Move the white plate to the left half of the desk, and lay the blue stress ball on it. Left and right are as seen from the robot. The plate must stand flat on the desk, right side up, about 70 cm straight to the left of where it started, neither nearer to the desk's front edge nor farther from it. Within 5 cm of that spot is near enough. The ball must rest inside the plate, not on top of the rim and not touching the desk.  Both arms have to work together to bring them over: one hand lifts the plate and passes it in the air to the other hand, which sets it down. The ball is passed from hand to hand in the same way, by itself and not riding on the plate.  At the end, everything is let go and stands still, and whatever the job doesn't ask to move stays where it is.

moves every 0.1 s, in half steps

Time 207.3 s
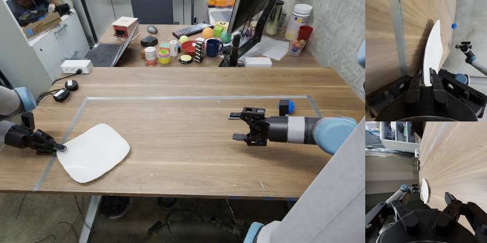C547 R537626356411529534528596492085 L393652353590542490542409498020

L500498500500500500509
L489498502
L477500504
L469500504
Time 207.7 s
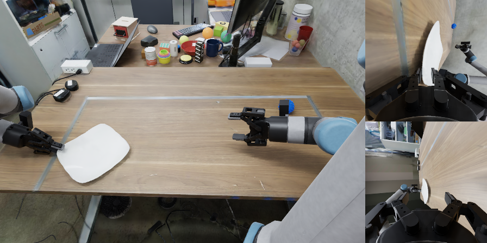C547 R537626356411529534528596492085 L391651354590542490542409498025

L470502502
L470502502
L470500502
L474492501
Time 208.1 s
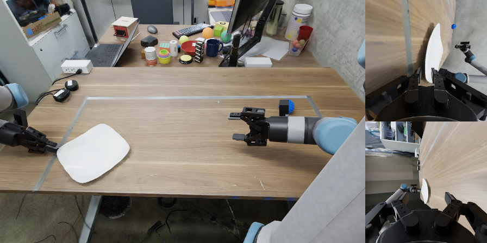C547 R537626356411529534528596492085 L386650355590542490542409498025

L479484500
L486480499500500500506
L487476501500500500506
L490472501500500500519
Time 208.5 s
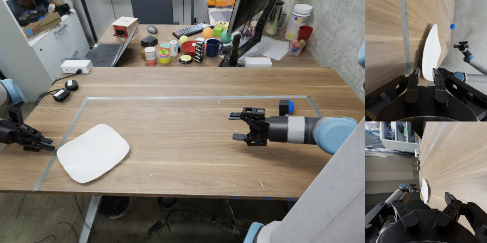C547 R537626356411529534528596492085 L384647355590542489542409498031

L493470501500500500514
L494468500501500502527
L494468500501500502515
L493468501501500502527
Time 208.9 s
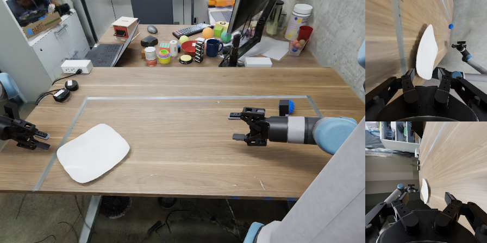C547 R537626356411529534528596492085 L384641355590542489542409498057

L494468500500498500516
L494468500500498500527
L496468501500498500516
L496480501501500502513
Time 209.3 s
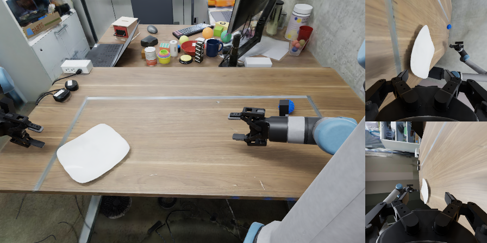C547 R537626356411529534528596492085 L383636355590542489542409499084

L496490501
L496496501
L497498500
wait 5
R504502505499498496500
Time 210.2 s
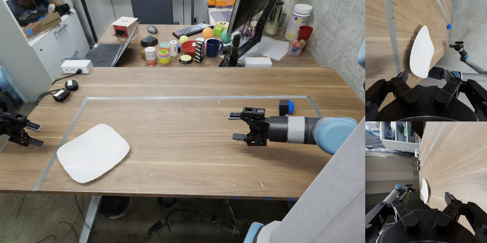C547 R537626356411529534529596492085 L383636355590542489542409498085

R516510512495494491500
R534520526487490482500
R553530542482486473500
R571538557477486464500
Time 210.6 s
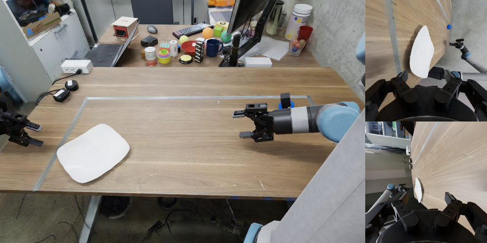C547 R544630361413543525541590486085 L383636355590542489542409498085

R595546571474486456500
R614548584471490449500
R631544598473496442500
R642538607474504437500
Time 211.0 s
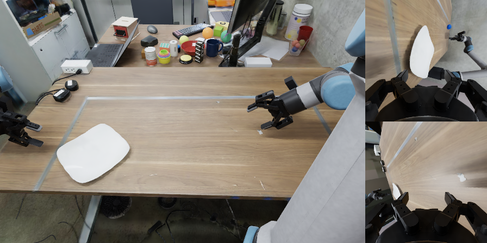C547 R566638377432573511569568474085 L383636355590542489542409498085

R651528615479510436500
R651516615481516436500
R644504613485518441500
R628494603491520447500
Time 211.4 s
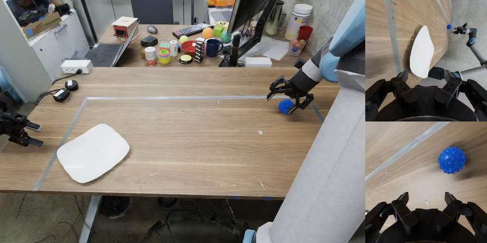C547 R594641398466594506585533460085 L383636355590542489542409498085

R608488589496518456500
R579486566499516466500
R547490541501510480500
R517494520501504492500
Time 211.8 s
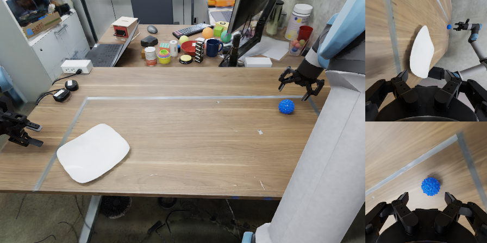C547 R608639408486599507586516452085 L383636355590542489542409498085

R499500508
R495500504
R496500501
R497500503
R497500503
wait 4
R502510499
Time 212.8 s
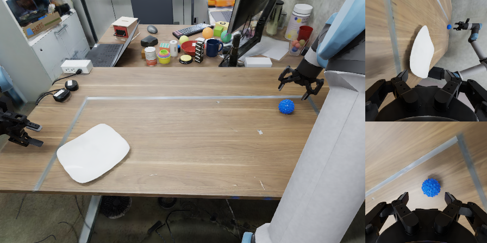C547 R608639409486599507586516452085 L383636355590542489542409498085

R505520496
R506528495
R508530493
R509532495
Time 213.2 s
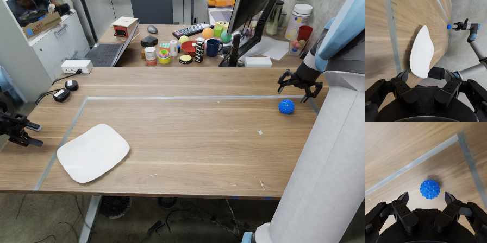C547 R609643409486599508587516452085 L383636355590542489542409498085

R509532492
R506534495
R503534495
R502534499
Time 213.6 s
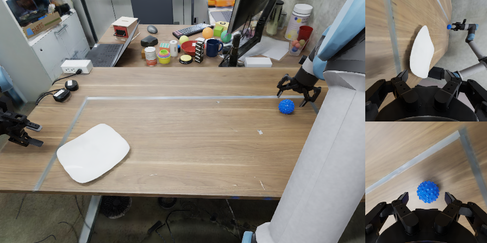C547 R609648409486599508587516452085 L383636355590542489542409498085

R499534498
R499534498
R497532497
R497522497
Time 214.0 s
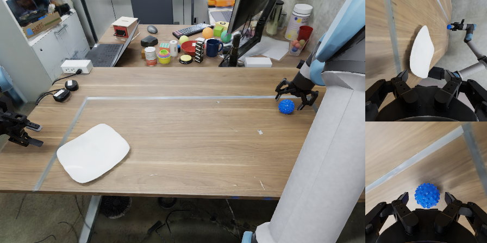C547 R609653409486599508587516452085 L383636355590542489542409498085

R497518497498500501491
R496520498498500501491
R496518498500500500460
R497512497500500500460
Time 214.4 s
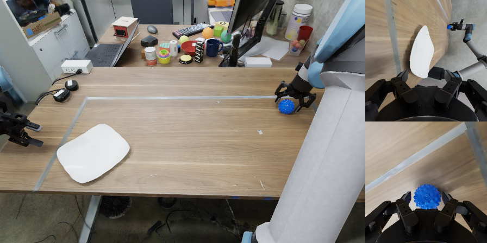C547 R609655409486599508587516452066 L383636355590542489542409498085

R499506496500500500460
R500502497498500501460
R499502498498502501460
R499502498498502501460
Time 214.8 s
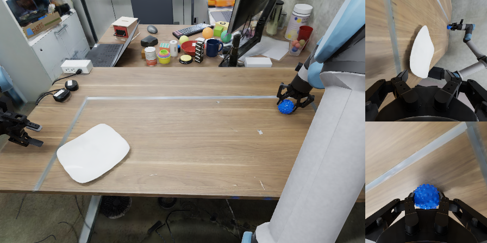C547 R609655409486599508586516452047 L383636355590542489542409498085

R500492497500500500460
R500480497
R499470498
R501468502
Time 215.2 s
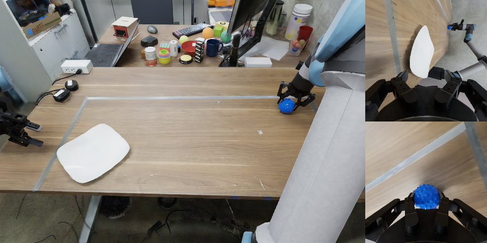C547 R608653408486599507587516452047 L383636355590542489542409498085

R503464503
R503462503
R503470503
R503482503
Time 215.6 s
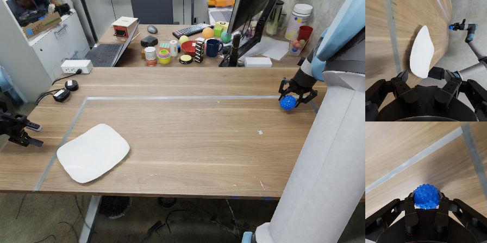C547 R608649408486599507587516452047 L383636355590542489542409498085

R503490503
R503490503
R503490503
R503490503
R503492503
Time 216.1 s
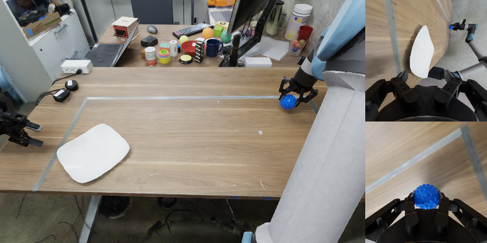C547 R609648408486599507587516452047 L383636355590542489542409498085

R501494502
hold
hold
hold
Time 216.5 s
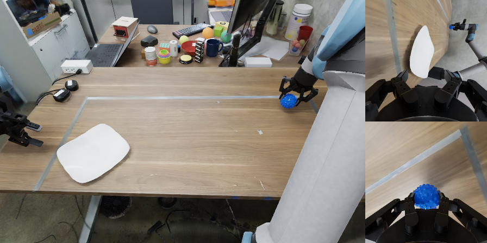C547 R609647409486599508587516452047 L383636355590542489542409498085

hold
R487502501500500503490
R454504503505498509490
R402508504510494520490
R350508499516488531490
R308504491519484539490
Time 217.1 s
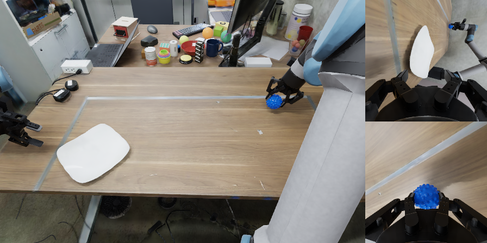C547 R590648409472595514585531458047 L383636355590542489542409498085

R280496480521482545490
R261484465521482551490
R257472448521480554490
R262460429519480555490
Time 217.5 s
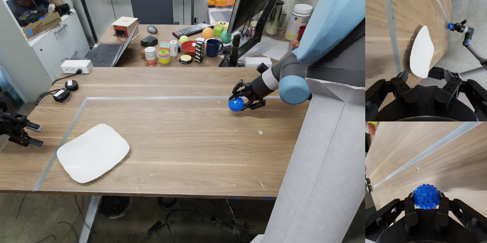C547 R548645402442579520574562473047 L383636355590542489542409498085

R277450416518480554490
R301442406516482552490
R330442407513484548490
R365446413509486540490
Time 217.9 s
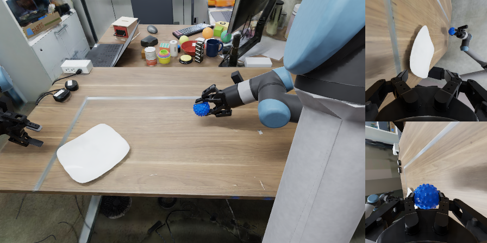C547 R516636388420557520555582486047 L383636355590542489542409498085

R401456430506488532490
R439472452506492519490
R472490477502496509490
R491500492
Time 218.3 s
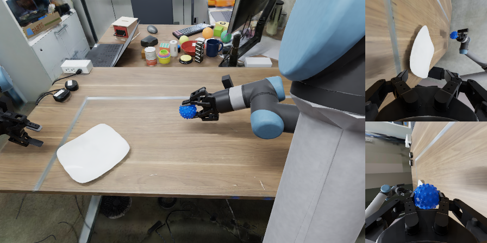C547 R503629379412544517543590492047 L383636355590542489542409498085

R497502497
R497502497
R497502497
R497502497
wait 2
L505500506503502500500
L523504523511506501500
L551510546522512504500
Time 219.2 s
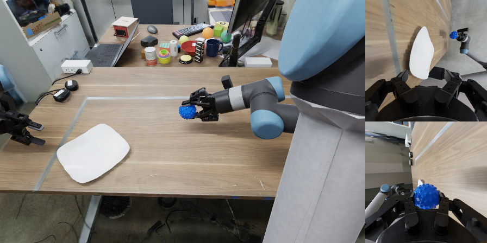C547 R503630379412544517543590492047 L385636357589543489543410494085

L582512569535518506500
L609512585545524506500
L636508594554530503500
L663504594562536501500
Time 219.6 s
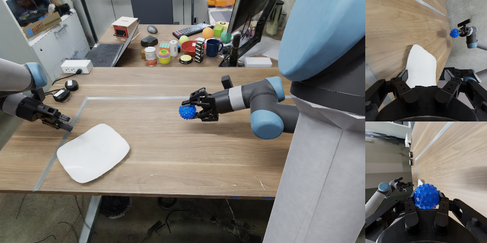C547 R503630379412544517543590492047 L405638372586550489542418461085

L686496590568540499500
L702488578571542496500
L711478562573544492500
L719470540572546488500
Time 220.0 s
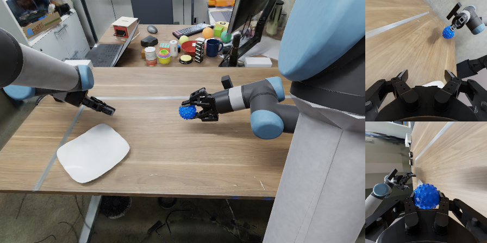C547 R503630379412544517543590492047 L442636386585552489524445420085

L716462518569546485500
L706458498565544483500
L687456482558540481500
L663458471551536482500
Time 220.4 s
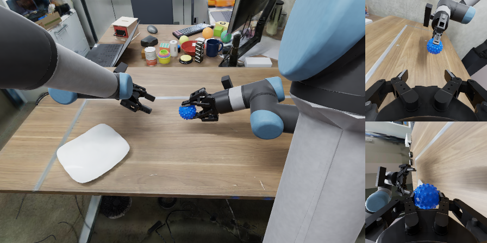C547 R503630379412544517543590492047 L478629385587548487495481402085

L635464466541530483500
L600472468531524486500
L562482477519516491500
L528490489507508496500
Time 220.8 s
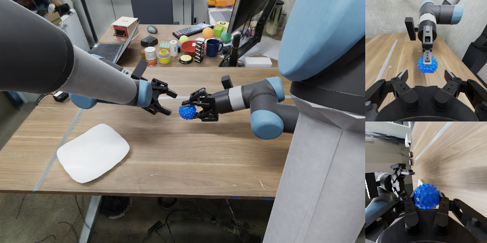C547 R503630379412544517543590492047 L494624381588544483481499402085

L510496496
L504500499
hold
hold
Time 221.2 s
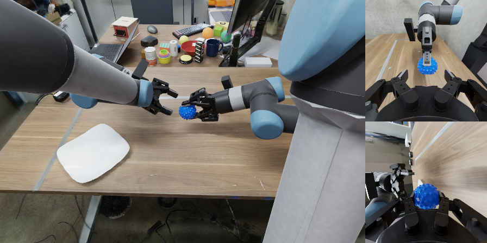C547 R503630379412544517543590492047 L494624381588544483481500402085

hold
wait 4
L509506498
L519510494
L525512492
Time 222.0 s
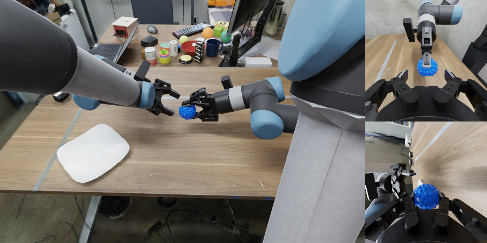C547 R503630379412544517543590492047 L497624380588544482481500402085

L525512492
L523514493
L526514493
L526514493
